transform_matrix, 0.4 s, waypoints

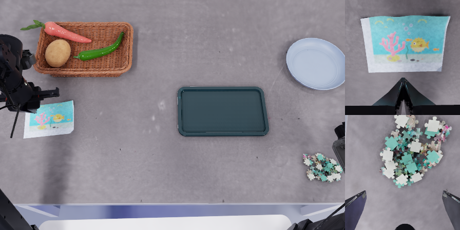R 208 -483 64, -1 0 -100, 97 24 -1, 88. L 356 344 100, -2 0 -100, 9 -100 0, 0. Camera -4 -3 848, 41 -2 -91, -3 -100 1
right matrix: -0.242 0.970 -0.010 0.208 0.970 0.242 -0.001 -0.483 0.001 -0.010 -1.000 0.064; gripper: 0.088
left matrix: 0.996 0.086 -0.020 0.356 0.086 -0.996 -0.001 0.344 -0.020 0.000 -1.000 0.100; gripper: 0.000

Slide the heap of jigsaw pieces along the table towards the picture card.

right matrix: -0.086 0.996 -0.009 0.207 0.996 0.086 -0.002 -0.463 -0.001 -0.009 -1.000 0.022
left matrix: 0.996 0.086 -0.021 0.356 0.086 -0.996 -0.001 0.344 -0.021 0.000 -1.000 0.100
